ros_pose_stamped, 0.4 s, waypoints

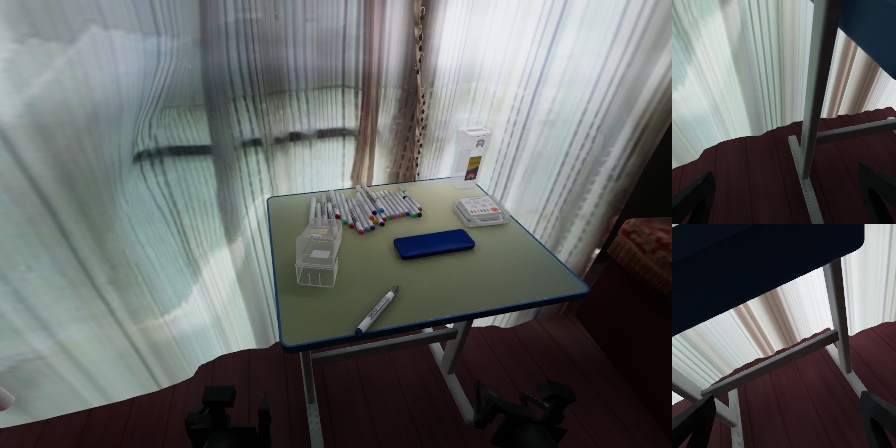R 451 -238 -85, 94 1 -34, -10 -95 -31, 90. L 445 243 -86, 93 1 -36, 1 -100 0, 89. Base. Camera 154 61 536, 80 0 -60, 0 -100 -1
right_pose: {position: {x: 0.4511, y: -0.2380, z: -0.0850}, orientation: {x: -0.809, y: 0.133, z: -0.565, w: 0.099}}
right_gripper: {position: 0.0896}
left_pose: {position: {x: 0.4450, y: 0.2431, z: -0.0855}, orientation: {x: -0.825, y: -0.003, z: -0.565, w: 0.005}}
left_gripper: {position: 0.0893}
base: {forward: 0.0000, left: 0.0000, turn_left: 0.000}

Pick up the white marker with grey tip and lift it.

right_gripper: {position: 0.0894}
left_pose: {position: {x: 0.4450, y: 0.2430, z: -0.0856}, orientation: {x: -0.825, y: -0.003, z: -0.565, w: 0.005}}
base: {forward: 0.0001, left: 0.0204, turn_left: -0.022}
